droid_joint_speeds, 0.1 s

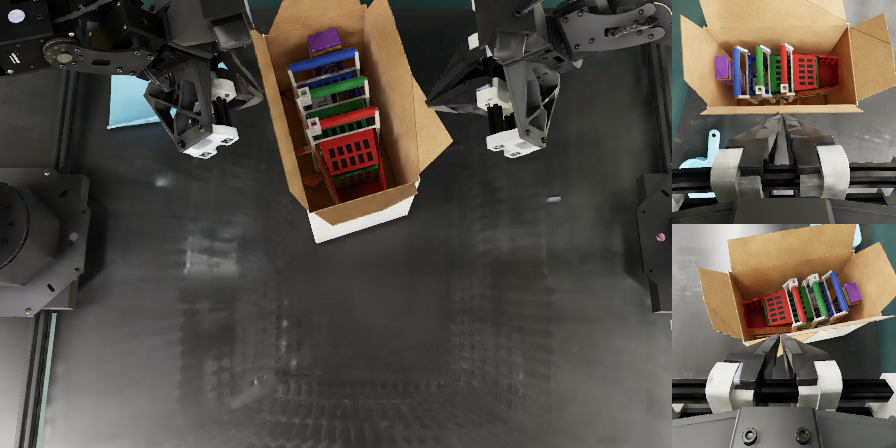R joints -25 -16 31 34 37 -48, 104 -80 247, -3 72 -69, 100 5 1, 0. L joints 19 -20 28 -3 46 4, 111 115 249, 15 -55 -82, -96 -27 0, 0. Camera -165 8 802, 24 3 -97, 1 -100 -3

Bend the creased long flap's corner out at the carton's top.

[-0.01, 0.00, 0.00, 0.00, 0.01, -0.01, 1.00, 0.00, 0.01, -0.01, -0.01, 0.02, -0.04, 1.00]
